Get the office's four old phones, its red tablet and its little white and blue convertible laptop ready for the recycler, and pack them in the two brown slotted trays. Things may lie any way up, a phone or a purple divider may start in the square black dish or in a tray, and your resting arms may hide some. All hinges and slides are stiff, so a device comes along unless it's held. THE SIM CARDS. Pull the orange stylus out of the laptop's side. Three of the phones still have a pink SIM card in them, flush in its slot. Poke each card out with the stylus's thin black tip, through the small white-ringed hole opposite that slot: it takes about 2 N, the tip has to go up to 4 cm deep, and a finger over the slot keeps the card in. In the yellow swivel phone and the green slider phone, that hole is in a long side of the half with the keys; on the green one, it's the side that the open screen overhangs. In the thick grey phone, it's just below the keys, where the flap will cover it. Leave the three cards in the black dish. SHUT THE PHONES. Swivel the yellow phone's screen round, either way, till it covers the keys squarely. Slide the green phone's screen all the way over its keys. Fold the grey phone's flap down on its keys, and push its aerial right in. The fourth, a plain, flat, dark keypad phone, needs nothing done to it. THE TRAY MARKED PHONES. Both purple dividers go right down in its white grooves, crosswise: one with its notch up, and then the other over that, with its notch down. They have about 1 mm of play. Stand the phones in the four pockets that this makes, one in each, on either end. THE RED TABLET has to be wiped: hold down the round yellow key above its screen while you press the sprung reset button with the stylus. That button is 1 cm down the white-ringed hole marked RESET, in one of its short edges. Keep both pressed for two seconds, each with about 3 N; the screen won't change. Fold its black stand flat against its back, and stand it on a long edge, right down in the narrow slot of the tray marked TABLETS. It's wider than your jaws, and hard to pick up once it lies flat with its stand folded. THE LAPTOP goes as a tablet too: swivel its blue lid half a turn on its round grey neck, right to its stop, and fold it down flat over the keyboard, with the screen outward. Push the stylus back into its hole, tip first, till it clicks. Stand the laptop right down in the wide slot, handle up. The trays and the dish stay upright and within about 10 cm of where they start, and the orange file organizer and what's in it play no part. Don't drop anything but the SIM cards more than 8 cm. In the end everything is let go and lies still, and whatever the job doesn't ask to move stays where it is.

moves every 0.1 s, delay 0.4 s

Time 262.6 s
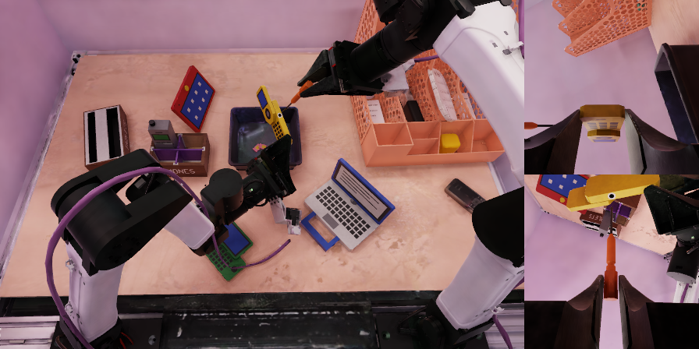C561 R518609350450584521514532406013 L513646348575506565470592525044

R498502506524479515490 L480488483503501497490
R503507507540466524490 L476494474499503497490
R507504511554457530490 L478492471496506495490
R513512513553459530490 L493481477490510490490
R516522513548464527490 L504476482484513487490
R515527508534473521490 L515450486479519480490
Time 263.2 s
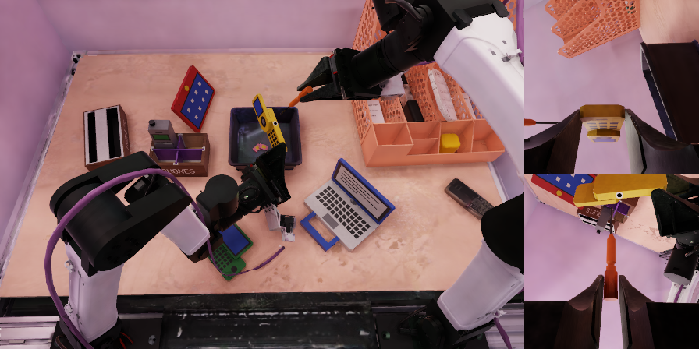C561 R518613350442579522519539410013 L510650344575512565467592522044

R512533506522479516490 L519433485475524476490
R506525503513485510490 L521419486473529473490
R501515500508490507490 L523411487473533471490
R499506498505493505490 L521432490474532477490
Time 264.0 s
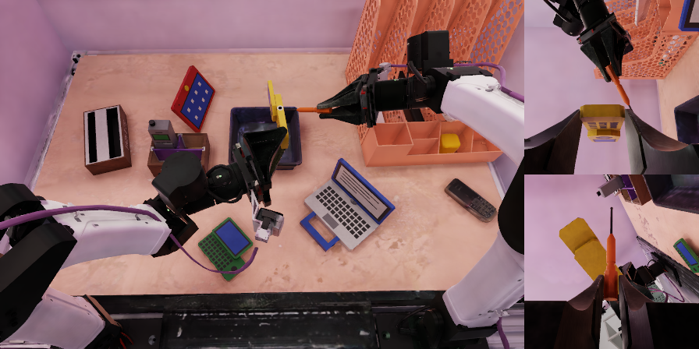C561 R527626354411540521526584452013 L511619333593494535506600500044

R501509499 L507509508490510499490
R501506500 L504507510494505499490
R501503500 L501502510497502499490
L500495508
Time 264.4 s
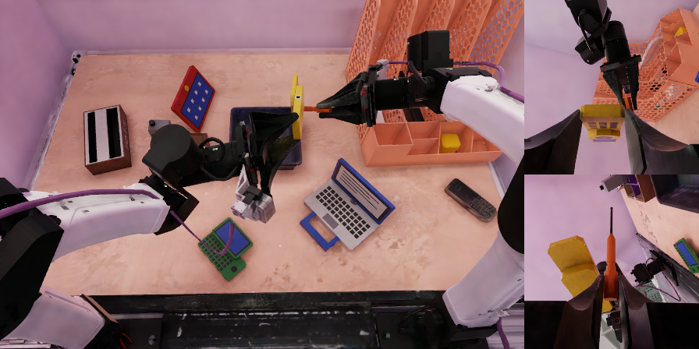C561 R527625354409537520526586456013 L515611331598487516516597480044

L500492508
L500493509
L499493509
L499494508
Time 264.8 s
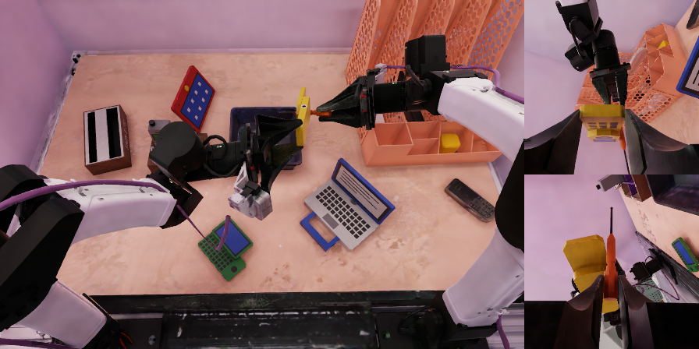C561 R527628354409537519526586455013 L517615331599489509513594469044

L499498505
hold
hold
hold
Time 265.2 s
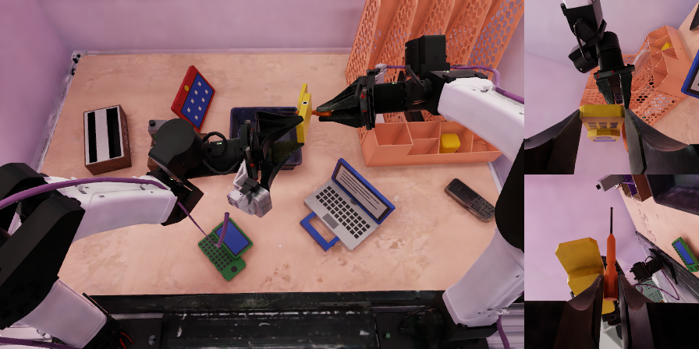C561 R527628354409537519526586455013 L517613332599487508514594470044

hold
hold
R499494499498500500490
R498489498497500500490
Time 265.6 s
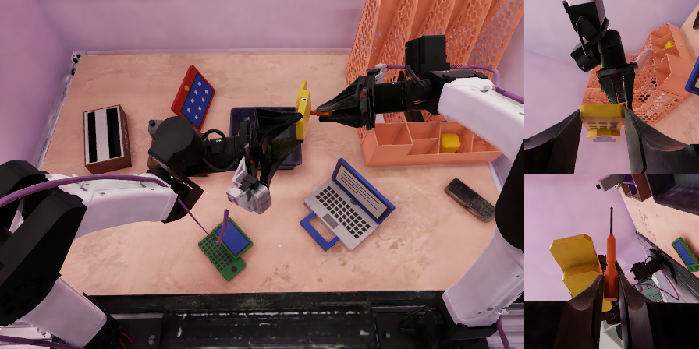C561 R527628354409537519526586455013 L516613333599487508515594471044

R498485502497500500490
R498480507
R497477510
R496480510
R496482509 L500503499
R495480508 L500505499
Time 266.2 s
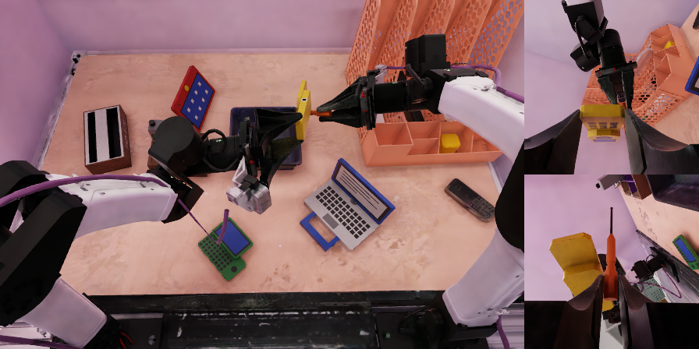C561 R527627354409537518526585454013 L516613333599487508515594471044

R495476507 L501507499
R495473506 L501507499497501502490
R494472503 L501508499497501502490
R493471500 L501508499497501502490
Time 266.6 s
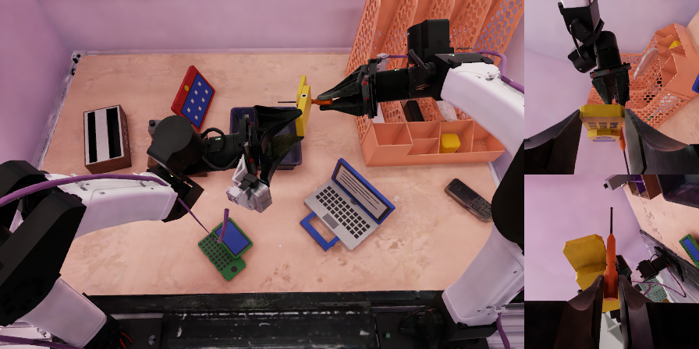C561 R527622357409538518526584453013 L516611334598485509517595473044

R491472495 L501508499497500502490
R490472492 L501507500497500502490
R488471488501499501490 L500507500497500502490
R487468485 L500505500
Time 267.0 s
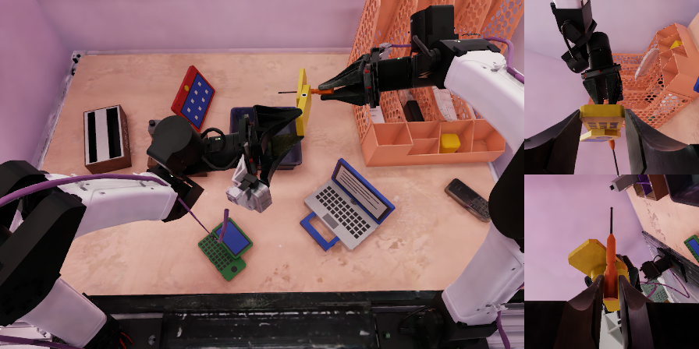C561 R527618359409538519526584453013 L516611334598485509517595474044

R486465481503498501490 L500503499
R485462476504498502490
R484462471505498502490
R484465468504497503490
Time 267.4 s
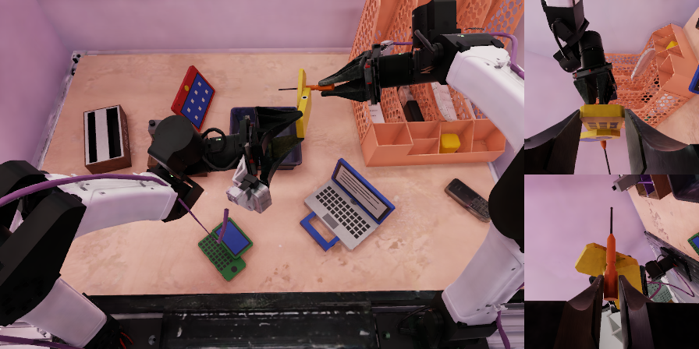C561 R527616359410539519526583451013 L516612334599487508515595472044

R485473467503497503490
R486480469502497502490 L499497501
R488487472501497502490 L499496501
R489489474501497502490 L499495502502498498490
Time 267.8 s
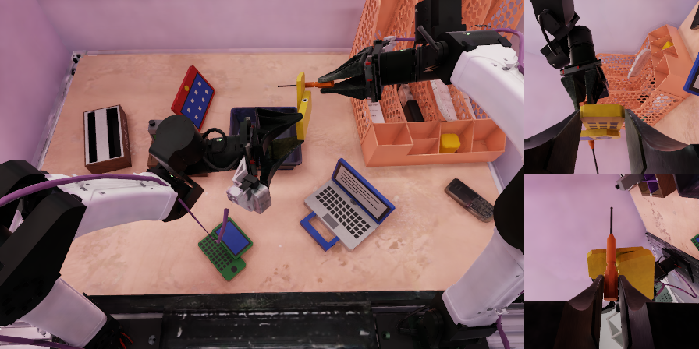C561 R526612357411540521526584452013 L517613333599488507514594470044

R490490477501498502490 L499494502503498498490
R491492479 L499493502503498498490
R492493480 L499492502503498498490
R493494481500497501490 L499492502503499498490
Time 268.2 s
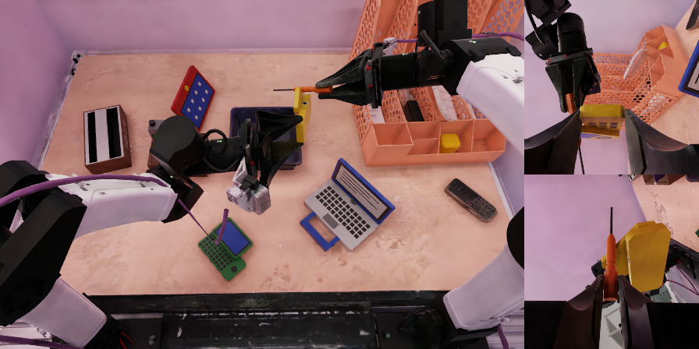C561 R524609351410538521525585454013 L517615333599489507513594468044

R493496481 L499493502503499498490
R493497482499497500490 L499493502503499498490
R493497482499497500490 L499493502503499498490
R494496484 L499493502504499498490
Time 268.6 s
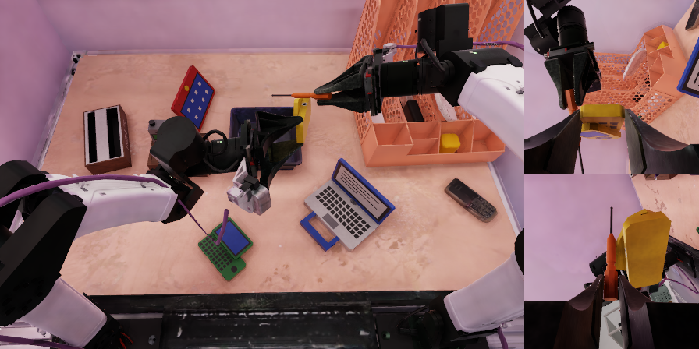C561 R523609348410537521525585454013 L517615333599489508513594468044

R494496486 L499493501503499498490
R495496487 L499494500503500499490
R495497488 L500495500
R495498488 L500496500
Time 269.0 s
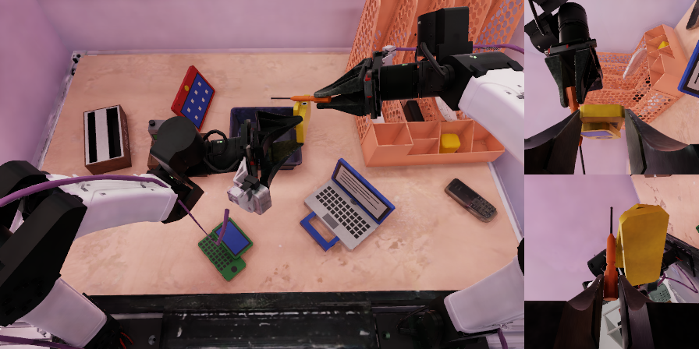C561 R523609346410537521525586455013 L517615333599489508513594468044

R496498489 L500497500
R497499492 L500498500
R500501497
R501502500
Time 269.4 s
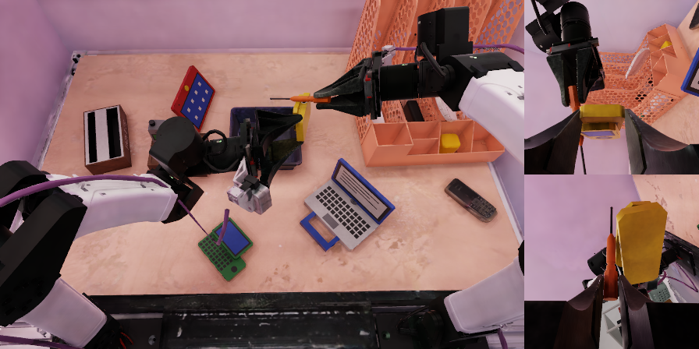C561 R522609345409537520525586455013 L517614333599488509514594469044

R501502502
R501502502
R501502502
R501502502
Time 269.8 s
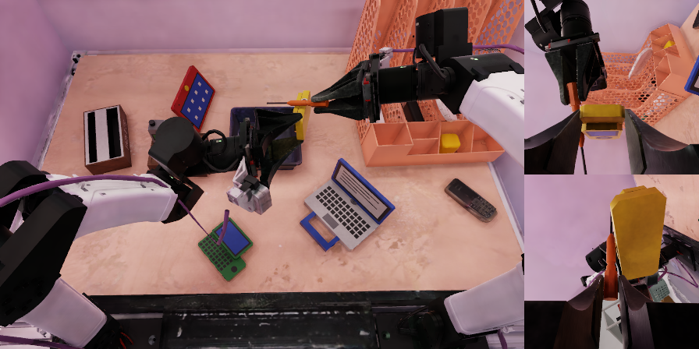C561 R521608342409537518526585455013 L516613333599487509515594471044

R501502502
R501502502
R501501502
R501501502
R501501502
R501501502
R501501502
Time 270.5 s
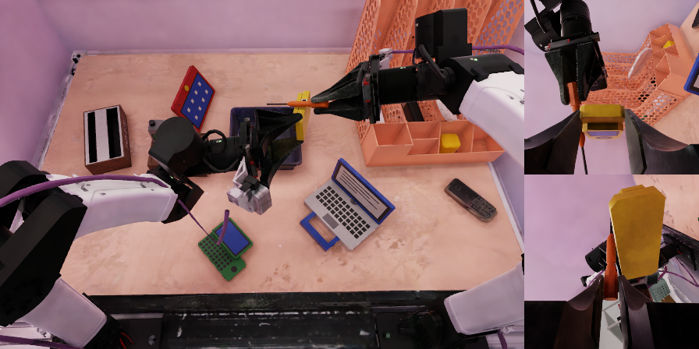C561 R521608342409537518526585454013 L516613333599487509515594471044

R501500502
hold
R499491503 L490497497495494496490
R497482505 L480494494489489492490
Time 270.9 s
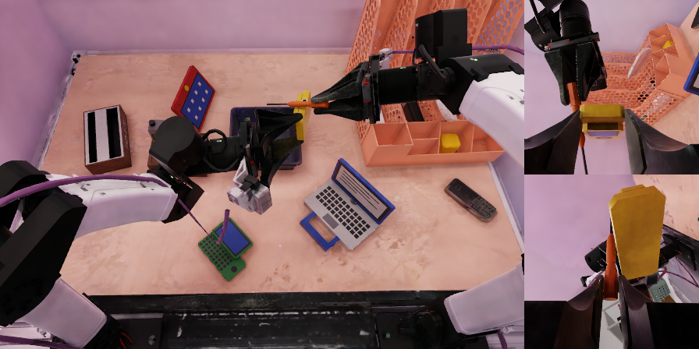C561 R521608342409537518526585454013 L517613333599488508514594470044

R497482505 L468496490484484490490
R498484505 L461498486481481489490
R498491504 L459508487477480491490
R498494503 L458520490472478492490
R497494504 L453528492467474491490
R497493504 L448535493462471490490
